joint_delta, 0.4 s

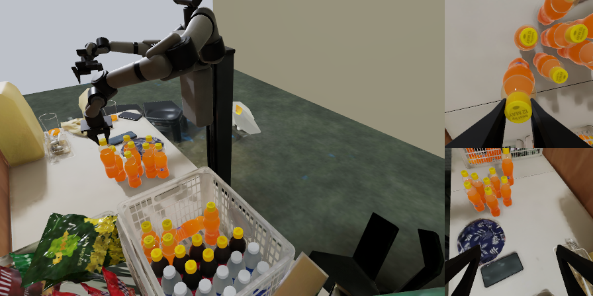R joints 36 78 61 -111 50 13 -90, 421 -353 353, 22 80 -56, 96 -27 0, 89. L joints -74 40 -79 -98 11 31 -61, 488 85 253, -3 -15 -99, -98 22 0, 27. Torso joints 680. Base. Camera 571 1003 772, -47 -68 -56, -82 57 0

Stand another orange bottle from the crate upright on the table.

L566465488553465483543473 B500500500
